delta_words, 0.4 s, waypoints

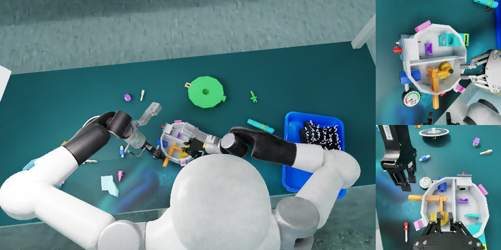R -22 1111 335, -67 71 22, 35 4 94, 16. L -129 1105 287, 46 86 -21, 77 -50 -39, 28. Camera 1260, -1 93 36, 100 1 0

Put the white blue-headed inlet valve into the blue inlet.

R right 72 up 25 away 137 tipnear 5 ccw 12 tipleft 5 close 1 L left 18 up 20 near 8 tipaway 7 cw 25 tipright 1 open 1
